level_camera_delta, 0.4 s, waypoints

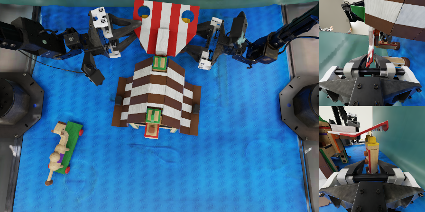R 81 609 337, -96 2 28, 28 0 96, 45. L -58 514 311, 97 -2 25, 4 100 -8, 20. Camera 678, 0 98 20, 100 0 0

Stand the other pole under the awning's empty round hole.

R493496501500499502455 L500500500500500500499
